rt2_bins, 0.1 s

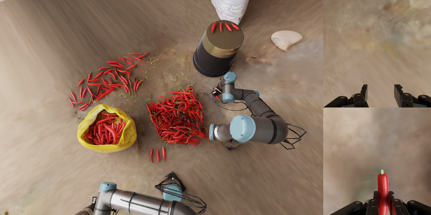R 333 -444 66, 0 0 -100, 28 96 0, 19. L 220 689 217, 0 0 -100, -76 65 0, 49. Camera 200 232 1328, 24 -19 -95, -61 -79 0

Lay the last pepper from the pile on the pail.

0 128 128 128 128 128 128 200 128 128 128 128 128 128 111
